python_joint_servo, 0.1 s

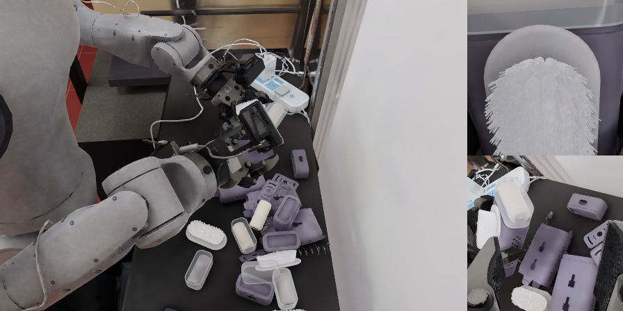R joints -94 -80 74 -131 -53 5 49, 394 -25 276, 71 64 -30, 44 -73 -51, 59. L joints 94 -57 -75 -114 68 -13 -30, 417 161 146, 71 -48 -52, -60 -79 -9, 84. Camera 314 -449 753, 5 64 -76, 100 -8 0
right.servo_j([-1.646, -1.401, 1.298, -2.294, -0.919, 0.081, 0.855])
right.gripper.move(0.059)
left.servo_j([1.647, -0.994, -1.308, -1.998, 1.179, -0.220, -0.518])
left.gripper.move(0.084)

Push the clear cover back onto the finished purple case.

right.gripper.move(0.060)
left.servo_j([1.678, -1.034, -1.341, -2.049, 1.149, -0.103, -0.641])
left.gripper.move(0.045)
